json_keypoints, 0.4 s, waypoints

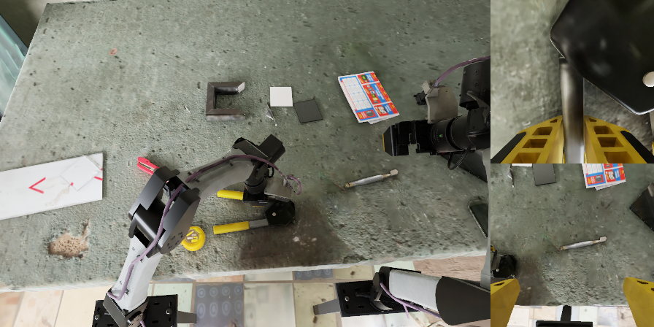R 275 -349 314, 47 2 -89, 2 -100 -1, 94. L 291 -32 16, -4 -16 -99, -98 18 1, 17. Camera -40 18 847, 48 -1 -88, -7 -100 -2
{"right": {"points": [219.6, -350.8, 419.9, 274.5, -291.4, 314.4, 276.3, -405.8, 313.0]}, "left": {"points": [295.7, -13.2, 134.9, 272.4, -28.6, 16.7, 308.8, -35.4, 16.2]}}

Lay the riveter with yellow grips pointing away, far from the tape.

{"right": {"points": [219.5, -350.8, 419.9, 274.4, -291.4, 314.4, 276.2, -405.7, 313.0]}, "left": {"points": [292.8, -19.5, 202.3, 280.6, -38.0, 83.9, 300.5, -39.4, 83.8]}}
